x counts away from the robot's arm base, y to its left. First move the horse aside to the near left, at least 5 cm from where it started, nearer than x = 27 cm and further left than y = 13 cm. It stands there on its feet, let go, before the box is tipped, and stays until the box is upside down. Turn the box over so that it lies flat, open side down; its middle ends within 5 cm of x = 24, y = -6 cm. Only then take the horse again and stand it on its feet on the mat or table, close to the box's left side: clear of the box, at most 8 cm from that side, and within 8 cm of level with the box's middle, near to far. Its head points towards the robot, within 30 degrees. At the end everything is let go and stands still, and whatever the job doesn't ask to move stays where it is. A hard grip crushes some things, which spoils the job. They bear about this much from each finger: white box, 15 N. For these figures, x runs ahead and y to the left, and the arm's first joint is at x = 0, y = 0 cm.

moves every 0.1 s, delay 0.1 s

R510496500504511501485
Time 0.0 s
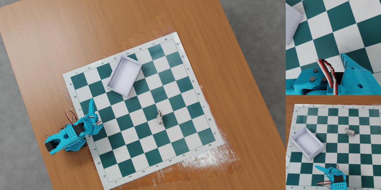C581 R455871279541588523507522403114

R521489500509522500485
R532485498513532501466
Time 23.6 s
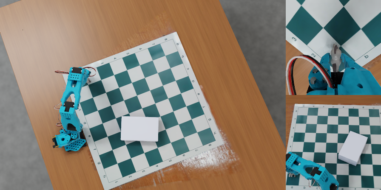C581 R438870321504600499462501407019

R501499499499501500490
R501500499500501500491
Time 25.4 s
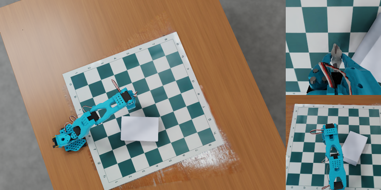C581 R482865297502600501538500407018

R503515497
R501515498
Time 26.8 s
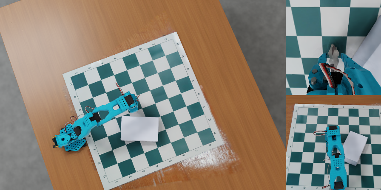C581 R484869295503600502537501407030

R498475497503500495500
R490476494505500490500
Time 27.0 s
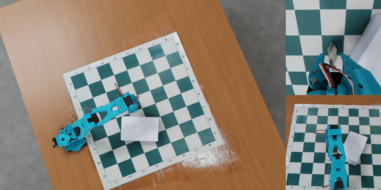C581 R484862295509600505537501407034

R480480488507501487500
R476485486508501485500
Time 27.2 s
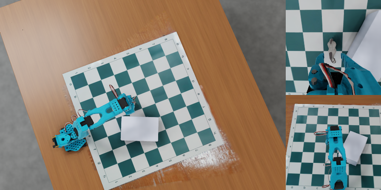C581 R481859293514599508537502407034

R474489485507501486500
R478493487506501489500
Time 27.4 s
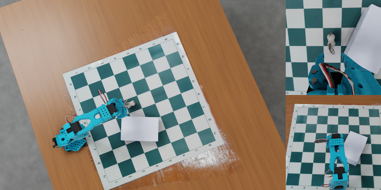C581 R474855289527595515536504407034

R483494490505500491500
R492497495503500495500
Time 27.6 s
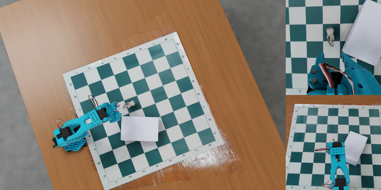C581 R471854287533593518536505407034

R498499499
hold
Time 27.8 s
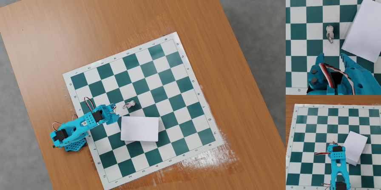C581 R470854287534592518536505407034

hold
hold
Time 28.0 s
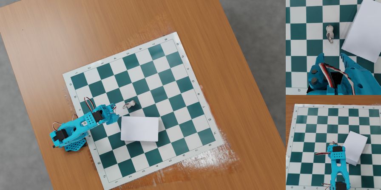C581 R470854287535592518536505407034

hold
hold
hold
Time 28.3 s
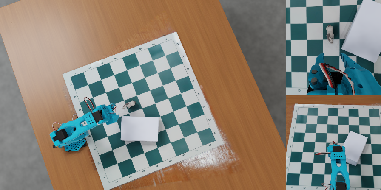C581 R470854287535592519536505407034

hold
hold
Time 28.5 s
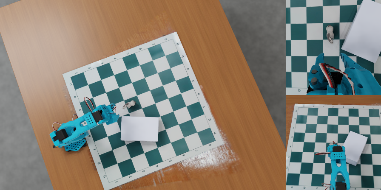C581 R470854287535592519536505407034

hold
hold
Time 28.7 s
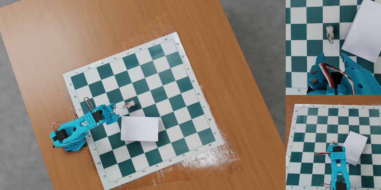C581 R470854287535592519536505407034

hold
hold
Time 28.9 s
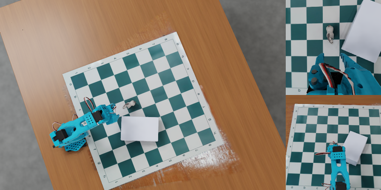C581 R470854287535592519536505407034

hold
hold
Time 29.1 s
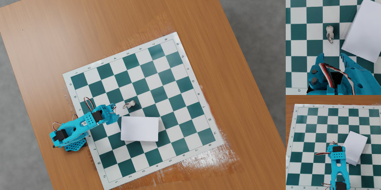C581 R470854287535592519536505407034

done
